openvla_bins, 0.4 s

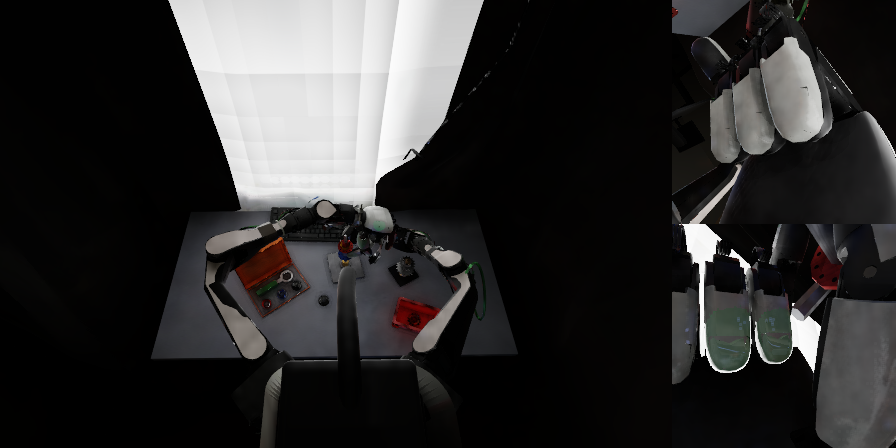R 34 92 1193, -74 43 -52, 66 63 -41, 21, tips 38 93 75, 40 49 82, 18 74 8, 34 71 -5, 48 69 -18. L 136 81 1090, 25 92 30, 95 -29 8, 42, tips 28 -103 90, 32 -38 97, 16 -73 20, 28 -76 2, 48 -71 -4. Camera 1170, 0 -55 -83

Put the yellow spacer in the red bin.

128 128 128 128 128 128 19 128 128 128 128 128 128 128 128 128 128 128 128 128 128 128 90 107 123 122 119 123 132 128 127 128 128 128 128 128 128 128 128 128 128 128 128 128
